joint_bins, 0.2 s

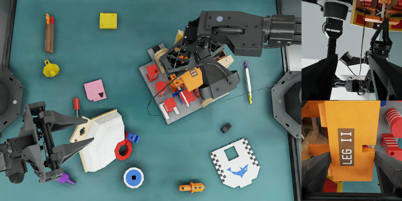R joints -11 6 12 -1 71 -129, 78 -96 136, 1 0 -100, -45 89 0, 53. L joints -47 -21 45 73 59 68, -108 141 230, 26 -85 -46, 92 37 -14, 37. Camera -158 14 784, 21 -3 -98, 0 -100 3

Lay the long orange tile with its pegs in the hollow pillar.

128 129 130 128 125 128 43 128 128 128 128 128 128 133
